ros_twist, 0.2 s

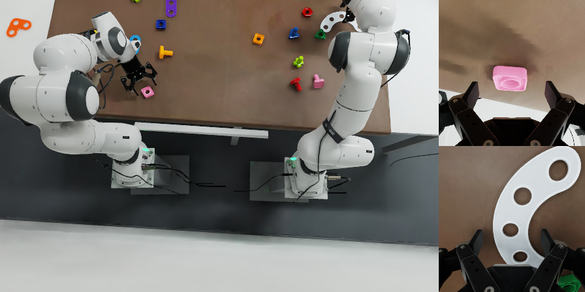R 704 -551 19, 0 1 -100, -100 -7 0, 81. L 270 336 21, -46 -32 -82, 58 -82 0, 88. Camera -204 -13 1178, 20 1 -98, 6 -100 0

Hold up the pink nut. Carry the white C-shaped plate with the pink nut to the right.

right_twist: {linear: {x: 0.000, y: 0.000, z: 0.000}, angular: {x: 0.00, y: 0.00, z: 0.00}}
right_gripper: {position: 0.082}
left_twist: {linear: {x: 0.000, y: 0.000, z: -0.002}, angular: {x: 0.00, y: 0.01, z: 0.00}}
left_gripper: {position: 0.088}
